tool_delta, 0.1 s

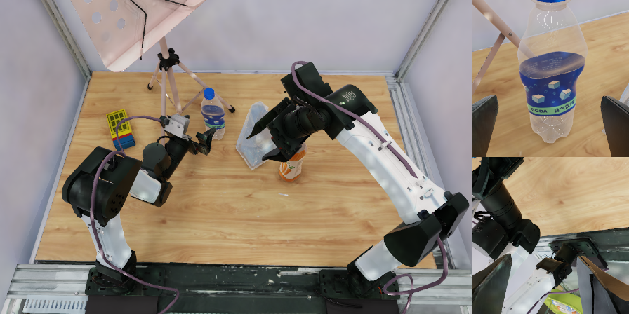R 54 668 422, -44 84 31, 62 53 -58, 52. L -113 809 582, 48 -12 87, 87 -1 -49, 86. Camera 960, -1 86 50, 100 1 0

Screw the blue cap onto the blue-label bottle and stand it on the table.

R500500499500501500499 L487502496499496499499
